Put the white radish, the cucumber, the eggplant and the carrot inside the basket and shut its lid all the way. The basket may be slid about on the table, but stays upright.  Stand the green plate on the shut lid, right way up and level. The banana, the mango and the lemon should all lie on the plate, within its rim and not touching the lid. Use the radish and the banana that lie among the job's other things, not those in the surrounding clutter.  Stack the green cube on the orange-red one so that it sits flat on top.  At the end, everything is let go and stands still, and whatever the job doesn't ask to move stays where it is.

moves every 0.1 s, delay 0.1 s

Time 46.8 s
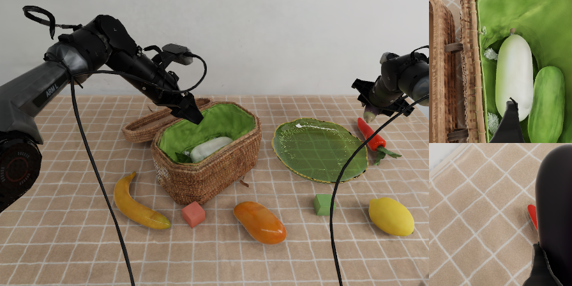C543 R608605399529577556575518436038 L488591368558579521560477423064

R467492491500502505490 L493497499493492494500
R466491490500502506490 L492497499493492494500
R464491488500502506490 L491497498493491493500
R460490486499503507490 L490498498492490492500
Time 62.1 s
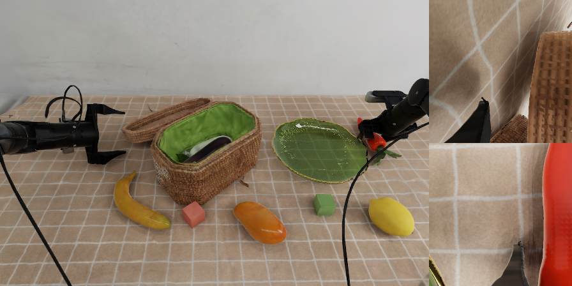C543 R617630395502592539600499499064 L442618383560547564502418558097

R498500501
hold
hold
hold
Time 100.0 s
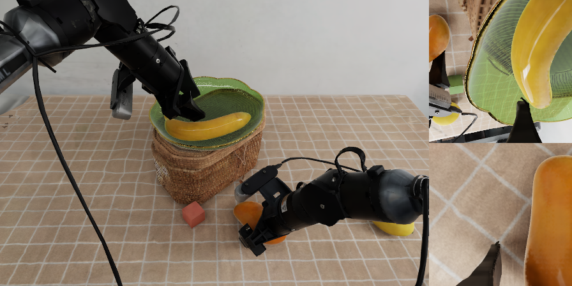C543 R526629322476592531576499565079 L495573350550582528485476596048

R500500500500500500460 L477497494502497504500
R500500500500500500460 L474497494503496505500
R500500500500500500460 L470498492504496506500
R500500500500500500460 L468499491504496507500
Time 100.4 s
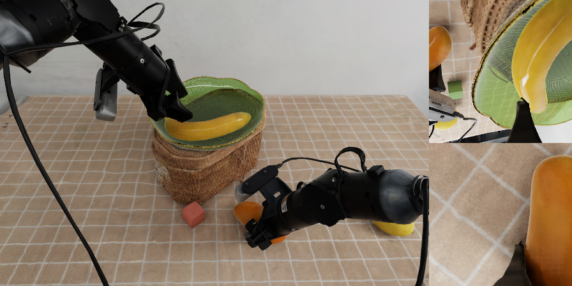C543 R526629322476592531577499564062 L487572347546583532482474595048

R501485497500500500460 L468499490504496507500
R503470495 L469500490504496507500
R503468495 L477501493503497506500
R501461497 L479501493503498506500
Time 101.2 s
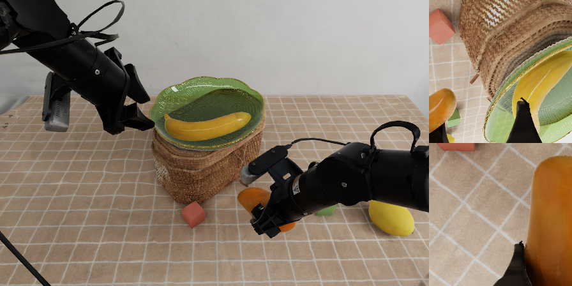C543 R527611321476592531576499564062 L472571340536585540479466592048

R498450502503499502490 L478503491502497506500
R498462501503499502490 L483502494502498505500
R497462503503498502490 L484502493502498505500
R495459506504498502490 L483503492502498505500
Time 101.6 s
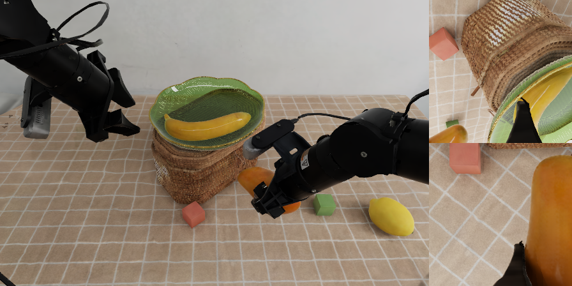C543 R526600322474591533576498565062 L467572337531585542478463590048

R493453508504497503490 L480504491502498506500
R495462506503498503490 L484503494502499505500
R491466510503498503490 L484503493502499505500
R487467515504498503490 L483504492502498505500
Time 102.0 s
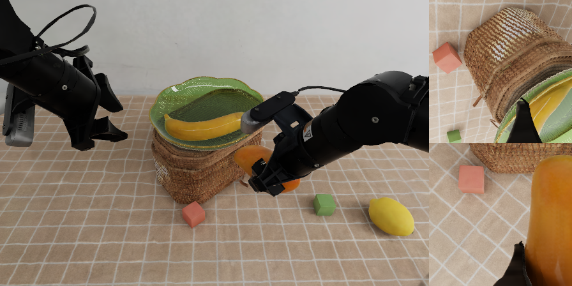C543 R524588326471589536574497567062 L463572334528585544478461589048

R483464521504498503490 L481504490502498506500
R487475516502498502490 L484503493502499505500
R485480519502498502490 L485503493502499505500
R482483524502498502490 L484504491501499505500
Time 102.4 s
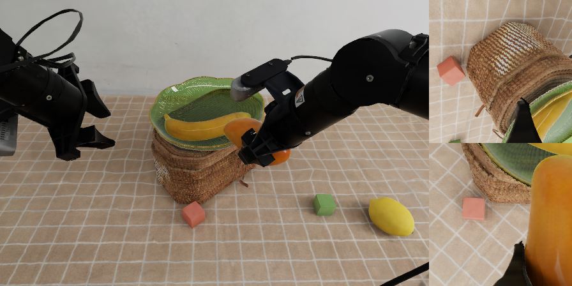C543 R517579334468586540573496568062 L458573331523585546478458588048

R478482530503498503490 L481505489501498506500
R484486522502499503490 L485504492501498505500
R483488523503498503490 L485504492502499505500
R481489527503498503490 L484505491502498506500
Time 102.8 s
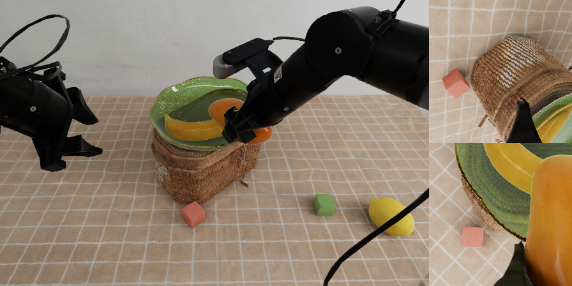C543 R510575343465583542572495569062 L453574327519586548478456587048

R477488532504498503490 L482506489502498506500
R483490524503498502490 L485505492501499505500
R483492524503498502490 L485504492501499505500
R481493527504497503490 L485505490501499506500
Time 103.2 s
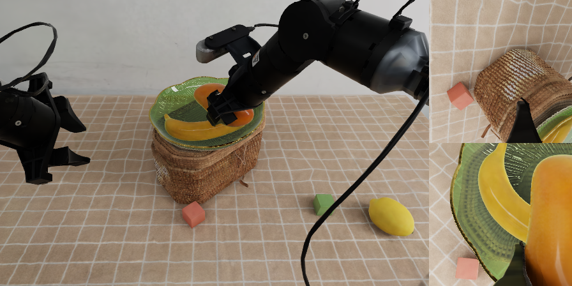C543 R504574351462581544571494571062 L450576324516586549478455586048

R477493533505497504490 L483506488501498506500
R483494524504498503490 L486505492501499505500
R484501523503498502490 L485506490501498506500
R484505523503498502490 L483507488502499506500
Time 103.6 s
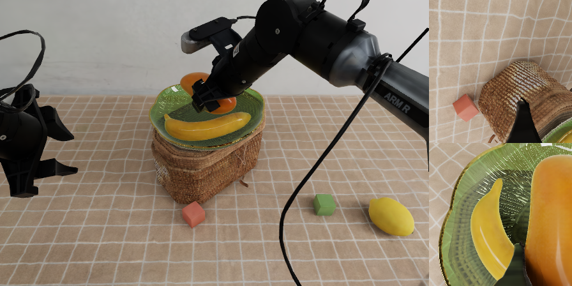C543 R497574360459578547569493572062 L446577320512586550478453585048

R485506523503498502490 L483507488501498506500
R489511517501498501490 L483508488501498506500
R493511511 L485507489501499506500
R496510507 L486507489501499506500
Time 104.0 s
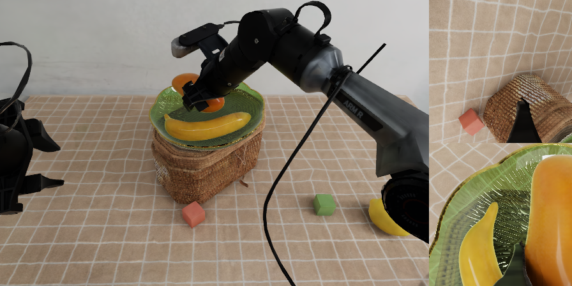C543 R493580367458578547568492573062 L441580316507585552479451584048

R498503504500499501490 L489505493501500505500
R498501504500500501490 L490504495501499504500
R498501504 L491504496501499504500
R499501503 L491504495500500504500
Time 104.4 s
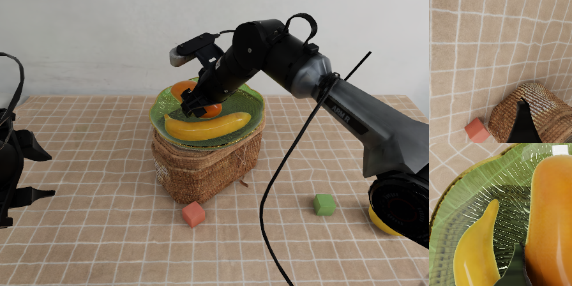C543 R492584368459579546567492574062 L439581313504585553480449584048

R499502503500500501490 L491504495500500504500
R499502503 L492503495500500504500
R499503503500500500490 L492504495500499504500
R499502503 L493503496500499504500
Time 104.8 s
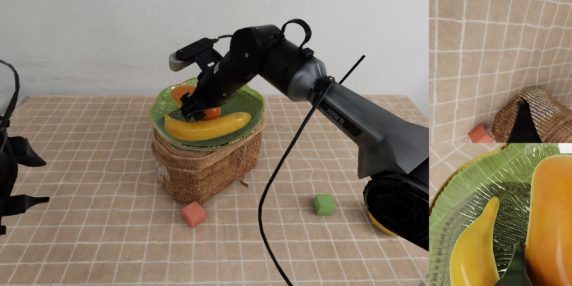C543 R492587368459579545567493574062 L437582311502585553481448583048

R499499502500500501516 L494502499500499503500
R500496502501500501516 L495501500
R500495502501500501513 L496501501
R500495501 L497501501
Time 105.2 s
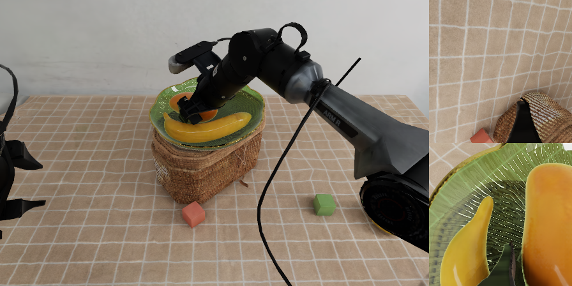C543 R491588368459580545567493574076 L436583310501585553481448583048

R500495501 L497500501
R500495501 L497500501
R500495501 L498500501
R500496501 L499500500
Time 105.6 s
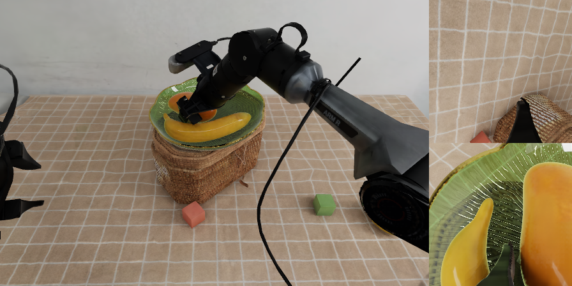C543 R491587369459579545567493574076 L436583310500585553482448583048

R501498500
hold
hold
hold
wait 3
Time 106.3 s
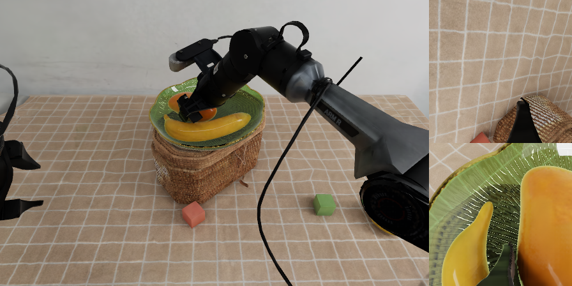C543 R491587369459579545567493574076 L436583310499585553481448583048

hold
R500498500
R500498500
R500498500
R503481496502500502500
R507465492504500503500
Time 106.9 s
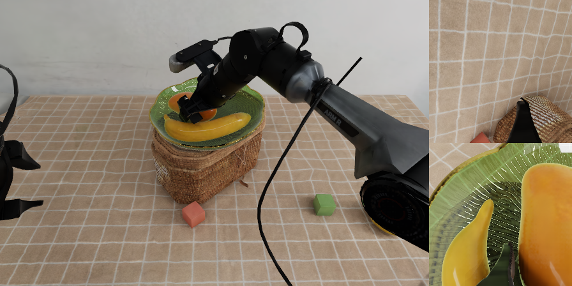C543 R492585368458578546567493574076 L436583310499585553481448583048

R519458485504500503500
R531459480503501501500
R537478478501502499500
R539494480500502497500
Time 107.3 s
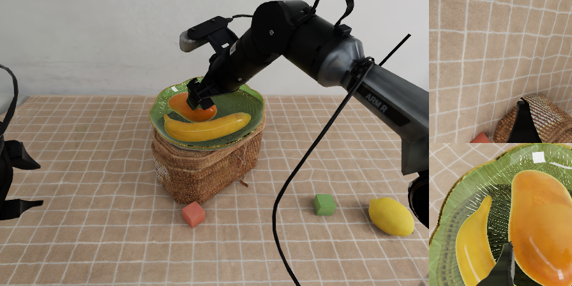C543 R502572362458577549568491572076 L436583310499585553481448583048

R538504480499502496500
R525506487499501497500
R525507488499502497500
R528509486499502497500
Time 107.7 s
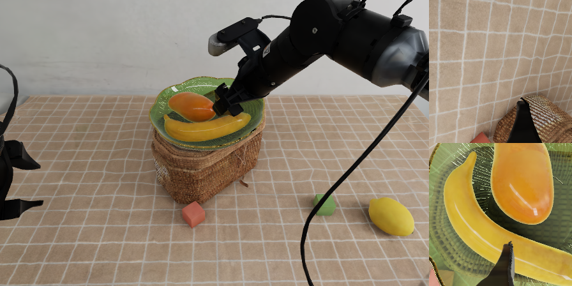C543 R511574357462579548569490572076 L436583310499585553481448583048

R535512484498502496500
R528509489499502497500
R528510490498502496500
R531512490497503495500
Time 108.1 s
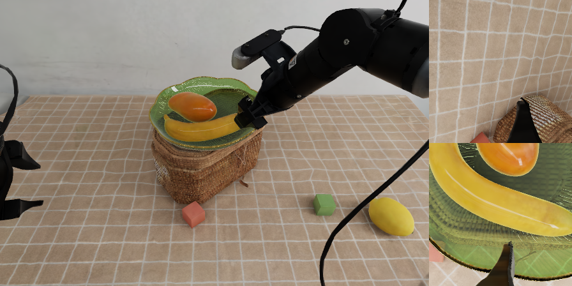C543 R521577352466581547570489570076 L436583310499585553481448583048

R537515488496503494500
R529512491497502495500
R530513491496502495508
R534515491495503494508
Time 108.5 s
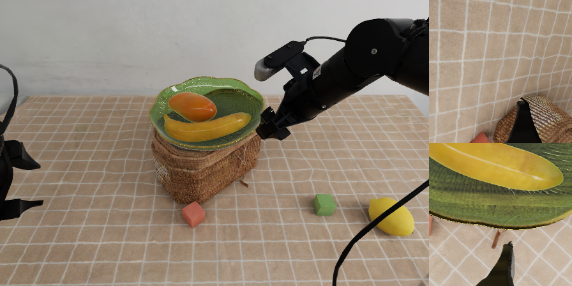C543 R533581348472585545572488568082 L436583311499585553481448583048

R540517490494503492500
R531514491495502493500
R531515489494502493500
R535516487493503493500
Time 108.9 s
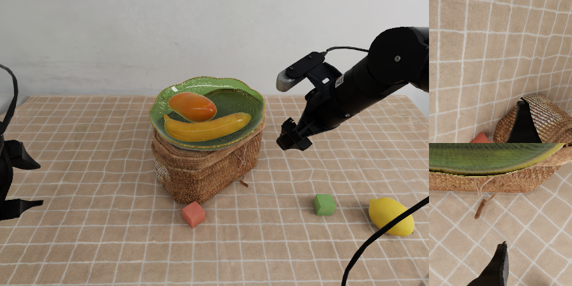C543 R542584346477588542574487566084 L436583311499585553481448583048

R541518485492503492505
R532514488493502493505
R532514486493502493506
R534515483492503493500
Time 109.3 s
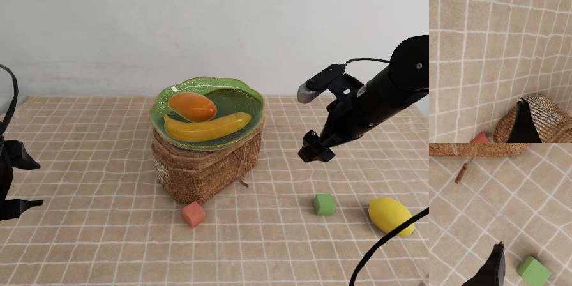C543 R553588342484591537575487564090 L436583311499585553481448583048

R540517480491503493500
R531514484493502494500
R531514483492502494500
R533515482490503494500
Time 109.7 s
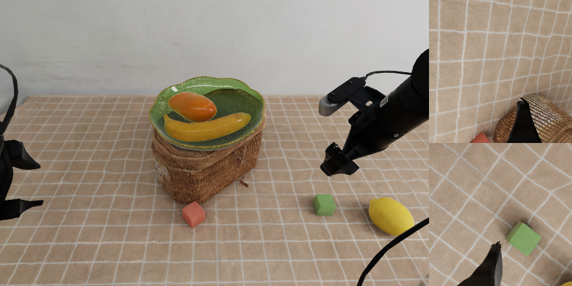C543 R565593337490595530577488562092 L436583311499585553481448583048

R539518479488503493500
R531515483490502494500
R532515484490502495506
R535516485488503495506
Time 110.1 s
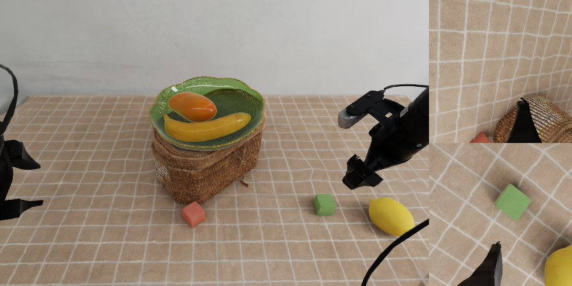C543 R574596333495597523579490560094 L436583311499585553481448583048

R537517485487503495500
R531517486488503496500
R526516489489502497500
R523515491490501497500
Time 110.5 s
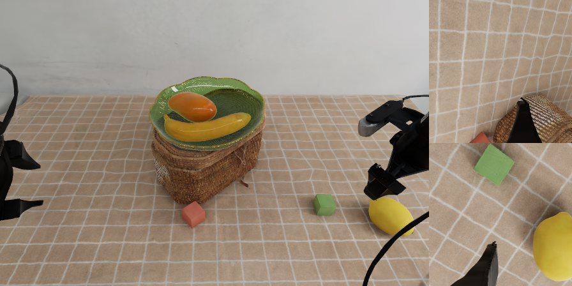C543 R585600329499599514581493558097 L436583310499585553481448583048

R521514492490501498500
R518512493490501498500
R515509495492501498500
R512507496493500498500
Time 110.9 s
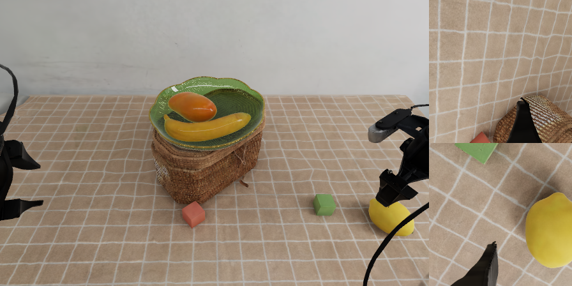C543 R590603328500600507582496557097 L436583310499585553481448583048

R511506496494500498500
R511506496494500499500
R511507496494501499500
R510506497494501499500
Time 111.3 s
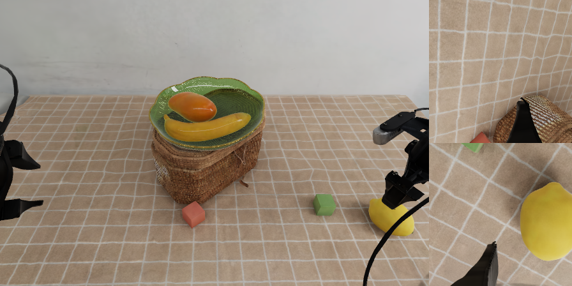C543 R592604327501600504583497556097 L436583310499585553481448583048

R506505497495500499500
R504504497496499499500
R503503498497499499500
R503503498497500499500
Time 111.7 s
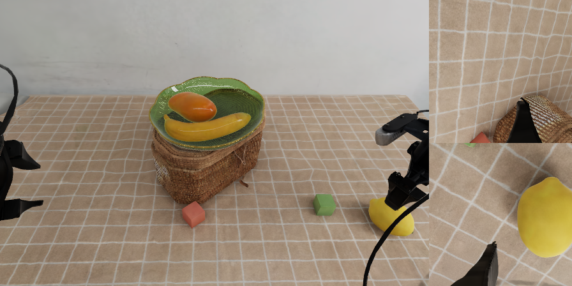C543 R593604327501600503583498556097 L436583310499585553481448583048

R503503498497500499500
R503503498
R502502499
hold
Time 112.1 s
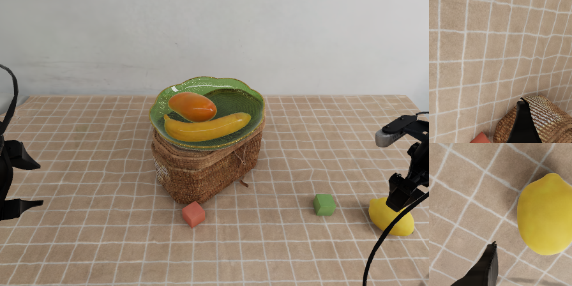C543 R594605326501600500583499556097 L436583310499585553481448583048

hold
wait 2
R501514502
R501529504500499500500
R501539504
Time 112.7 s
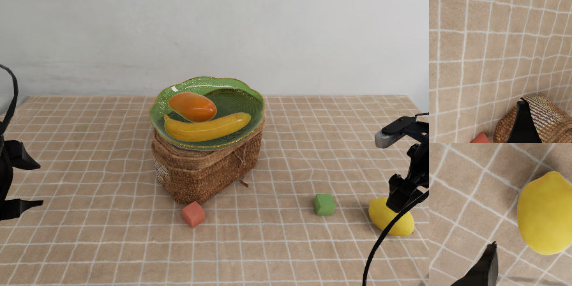C543 R594608326501600499583499556097 L436583310499585553481448583048

R502539504501498499500
R502533504
R501522503
R501518501501498500500
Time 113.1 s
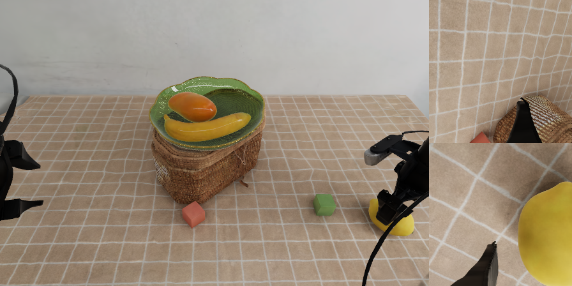C543 R595619327502600499582499557097 L436583310499585553481448583048

R500516500
R500516499
R500515499
R500513500
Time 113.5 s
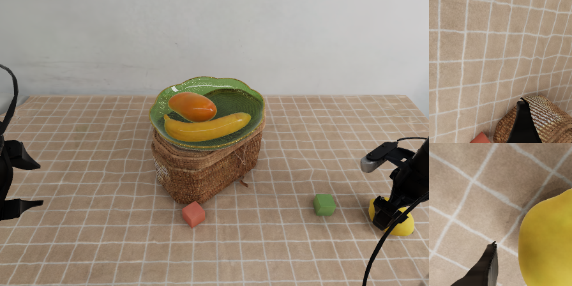C543 R595623327502600499582499558097 L436583310499585553481448583048

R500512500
R499512499
R499512499501498500500
R499509499
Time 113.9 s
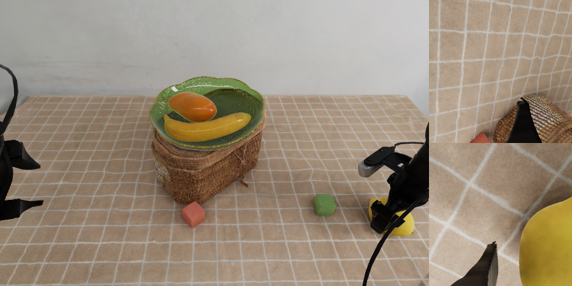C543 R595626327502600499582499558097 L436583310499585553481448583048

R499506499
R500504499
R499503499
R499503499
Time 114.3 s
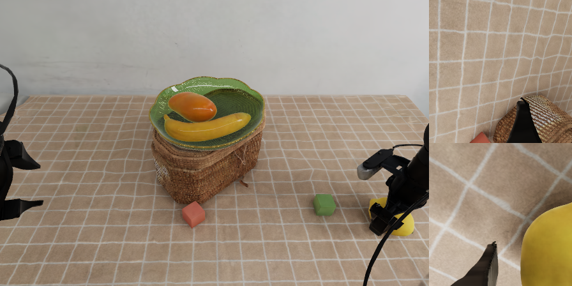C543 R595627327502600499581499559097 L436583310499585553481448583048

R499503499
R499502499
R500501500
hold
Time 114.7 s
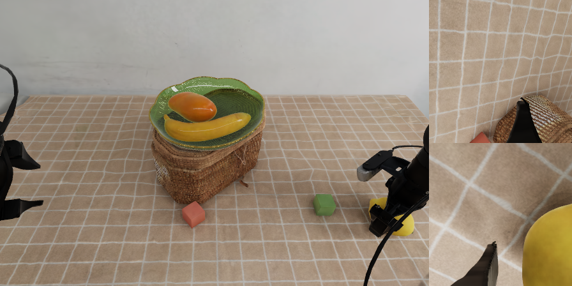C543 R595628327502600500581499559097 L436583310499585553481448583048

hold
hold
hold
R500500500500501500460
R500500500500501500460
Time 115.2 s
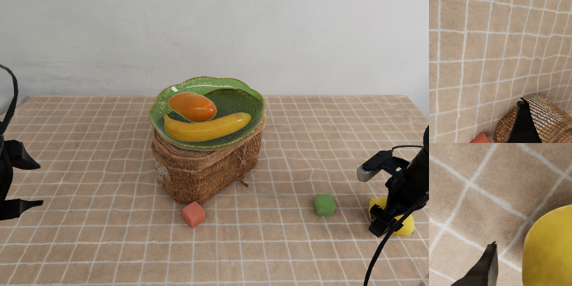C543 R595628327502600500580498559084 L436583310499585553481448583048

R500500500500501500460
R500500500500500500460
R500500500500500500460
R500500500500500500460
